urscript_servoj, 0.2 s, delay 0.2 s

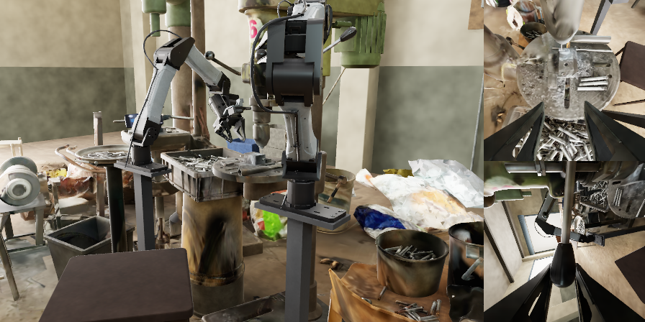R joints 26 45 62 -45 -55 70, 116 -99 527, 9 96 -27, -9 -26 -96, 34. L joints -1 115 79 -63 44 102, 333 186 242, -12 -70 -71, -99 17 0, 59. Camera -733 -772 486, 73 64 -22, 66 -75 0
servoj([0.4553, 0.7816, 1.0858, -0.7938, -0.9655, 1.2295]) # right
rq_move(167) # right
servoj([-0.0260, 2.0013, 1.3751, -1.0925, 0.7718, 1.7764]) # left
rq_move(103) # left

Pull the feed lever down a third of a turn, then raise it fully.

servoj([0.2745, 0.9512, 1.3749, -0.9100, -1.1287, 1.5961]) # right
rq_move(179) # right
rq_move(102) # left
